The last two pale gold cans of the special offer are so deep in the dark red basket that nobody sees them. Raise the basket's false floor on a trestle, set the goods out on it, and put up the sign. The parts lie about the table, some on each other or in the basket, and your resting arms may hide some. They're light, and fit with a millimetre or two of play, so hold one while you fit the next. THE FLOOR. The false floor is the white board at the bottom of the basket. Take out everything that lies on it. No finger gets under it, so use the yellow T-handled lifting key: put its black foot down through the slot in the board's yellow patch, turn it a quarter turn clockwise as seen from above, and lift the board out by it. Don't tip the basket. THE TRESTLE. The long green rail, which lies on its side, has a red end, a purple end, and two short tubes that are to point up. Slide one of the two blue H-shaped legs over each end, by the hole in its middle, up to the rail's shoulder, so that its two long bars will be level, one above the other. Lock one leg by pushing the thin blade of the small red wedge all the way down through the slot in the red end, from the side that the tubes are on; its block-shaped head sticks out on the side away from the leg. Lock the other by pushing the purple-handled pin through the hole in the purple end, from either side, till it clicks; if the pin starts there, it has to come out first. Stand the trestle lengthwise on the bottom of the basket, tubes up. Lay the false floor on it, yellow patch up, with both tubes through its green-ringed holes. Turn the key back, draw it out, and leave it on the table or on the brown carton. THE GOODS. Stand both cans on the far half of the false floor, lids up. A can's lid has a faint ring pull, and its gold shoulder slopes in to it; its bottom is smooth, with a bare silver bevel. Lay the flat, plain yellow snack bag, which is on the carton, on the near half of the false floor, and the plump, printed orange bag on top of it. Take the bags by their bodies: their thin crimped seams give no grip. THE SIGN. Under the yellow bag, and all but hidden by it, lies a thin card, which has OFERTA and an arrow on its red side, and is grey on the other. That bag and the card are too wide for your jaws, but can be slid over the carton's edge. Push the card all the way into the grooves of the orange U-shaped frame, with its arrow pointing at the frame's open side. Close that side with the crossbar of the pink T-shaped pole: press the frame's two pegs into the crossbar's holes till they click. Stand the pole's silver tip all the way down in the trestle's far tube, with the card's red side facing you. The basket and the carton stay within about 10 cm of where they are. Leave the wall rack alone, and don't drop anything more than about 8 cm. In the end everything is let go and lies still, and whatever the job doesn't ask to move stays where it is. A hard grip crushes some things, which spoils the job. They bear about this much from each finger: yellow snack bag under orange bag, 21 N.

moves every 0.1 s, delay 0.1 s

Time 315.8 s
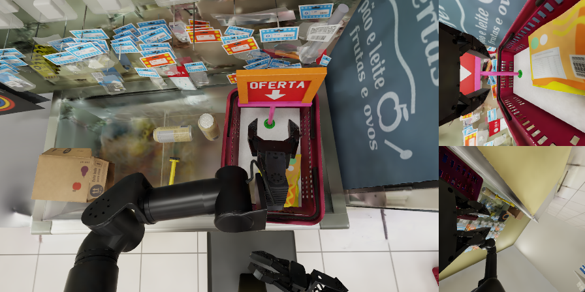C574 R501692205408489537487419443034e607632161 L519659306512554583401504512088e427620234

L438492484497515492500
L433497494498512494500
L431506502499509497500
L431511508500506499500
L434519512500503502500
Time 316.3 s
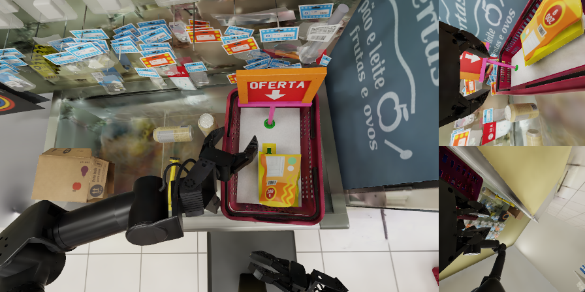C574 R501692205408489537487419443034e607632161 L494657299541554574409518538090e391610218

L436524514500500504500
L443533515501497506500e486499478
L449541515501495508500e495508485
L467549509500494508500
L479549507501493509500
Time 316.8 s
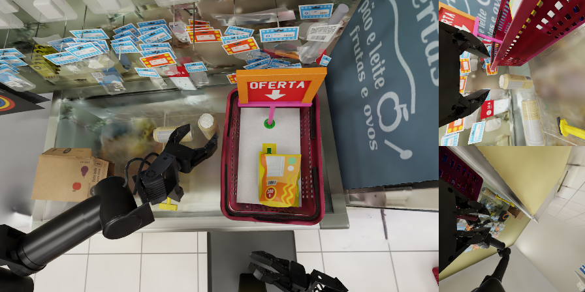C574 R501692205408489537487419443034e607632161 L465670307534555576407508536090e382606207

L496540500500495506500
L503529497499497504500
L504515498
L503506498
L501503498
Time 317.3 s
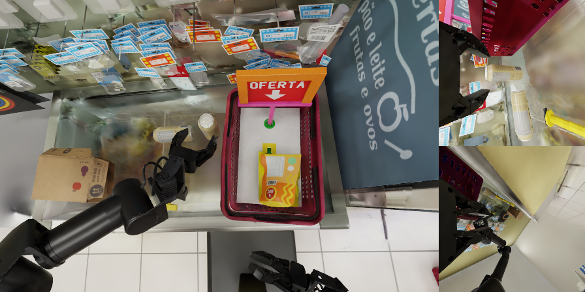C574 R501692205408489537487419443034e607632161 L462684308524557579404500529090e386612208

L501502498
L501502498
L501502498
L501502499
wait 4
L505510515
L509520530
L510517528
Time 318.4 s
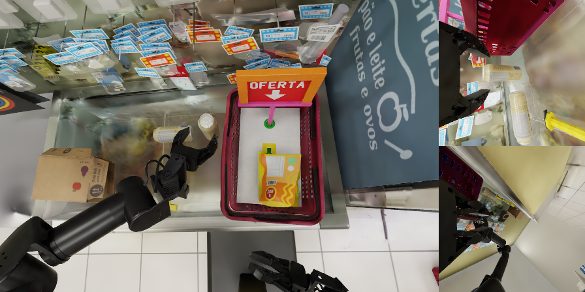C574 R501692205408489537487419443034e607632161 L463687311523558578404500529090e388614210

L508510520
L506508517
L506508517
L505505514
L504503510
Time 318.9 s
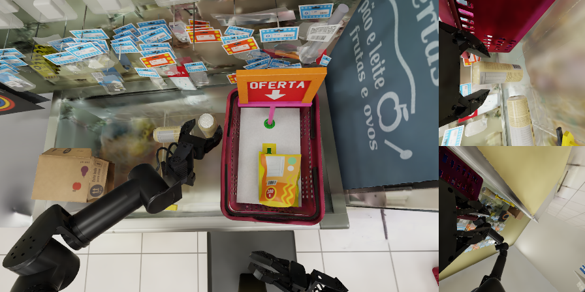C574 R501692205408489537487419443034e607632161 L466694321523558578404500529090e396619216

L503502508
L503503508
L502501506
L501498504
L501497502
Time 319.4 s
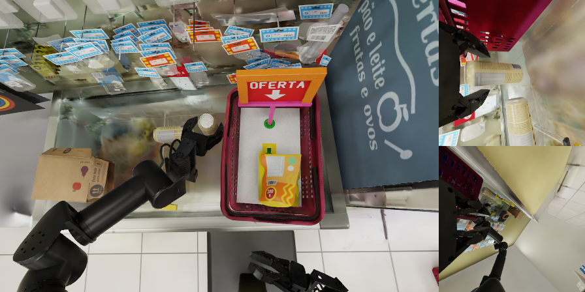C574 R501692205408489537487419443034e607632161 L467696324523558578404500529090e399620218

L501497502
L501498502
L501498502
L500498501
hold
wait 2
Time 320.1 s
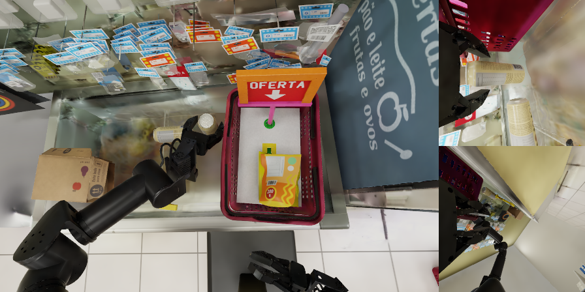C574 R501692205408489537487419443034e607632161 L467696324524557578404500529090e399620218

hold
L499500500500500500460
L500500500500500500460
L500500500500500500460
L500500500500500500460
L500500500500500500460
